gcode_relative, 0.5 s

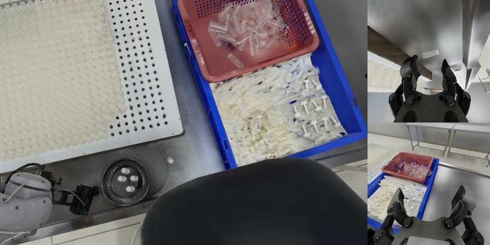R 354 -446 251, 90 36 -25, 37 -93 1, 121. L 247 377 46, 12 21 -97, -89 46 -1, 56. Camera 189 28 936, 17 -4 -98, -21 -98 0

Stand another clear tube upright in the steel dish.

T2 G91 G1 X-11.2 Y3.4 Z8.9 A3.8 B-2.0 C-51.4 S27.4
